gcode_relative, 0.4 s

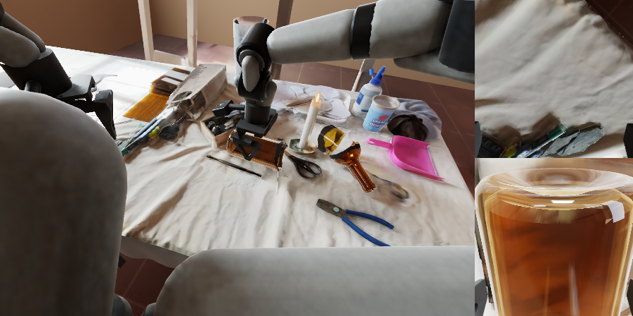R 472 9 47, 1 0 -100, 90 -43 1, 89. L 334 317 193, -1 -1 -100, -33 94 0, 89. Base. Camera 56 59 428, 70 -1 -72, -1 -100 0

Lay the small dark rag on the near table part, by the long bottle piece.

T1 G91 G1 X-18.4 Y-12.3 Z53.1 A-1.1 B0.6 C4.4 S89.6
M100 (base) 0.4 0.1 0.0
